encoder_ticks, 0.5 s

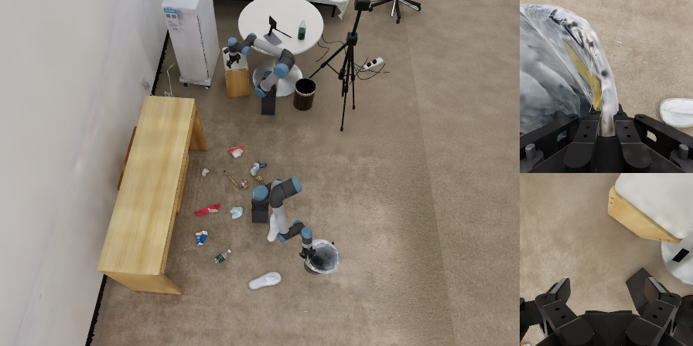R joints -205 -118 115 -90 -91 18, 330 -608 627, 3 -2 -100, -67 -74 0, 85. L joints -59 -63 122 -178 -98 14, -395 1059 356, -13 48 -87, 96 26 1, 7. Camera -81 1750 3136, 3 -45 -89, -100 -7 0
-279,709,3362,1027,1016,2248,85,1378,1328,3439,25,931,2206,7

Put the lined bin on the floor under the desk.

-279,709,3362,1027,1016,2248,85,1378,1325,3439,22,931,2206,0
